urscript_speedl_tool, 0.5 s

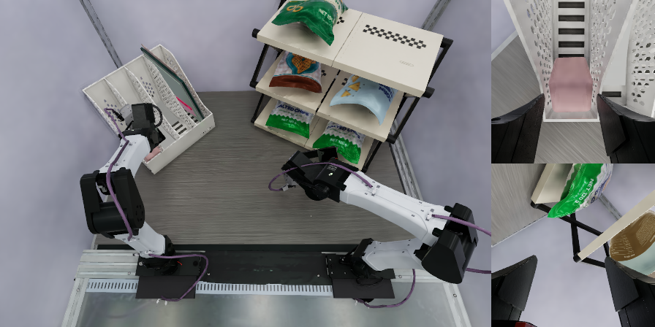R 257 698 385, 35 63 69, -24 -65 72, 86. L -380 789 526, -51 69 51, 69 -1 72, 62. Camera 914, -2 87 49, 100 2 0

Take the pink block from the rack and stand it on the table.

speedl(in_tool([0.000, 0.000, 0.000, 0.00, 0.00, 0.00]), a=5) # right
rq_move(0) # right
speedl(in_tool([0.001, 0.000, 0.000, 0.00, 0.01, -0.01]), a=5) # left
rq_move(75) # left
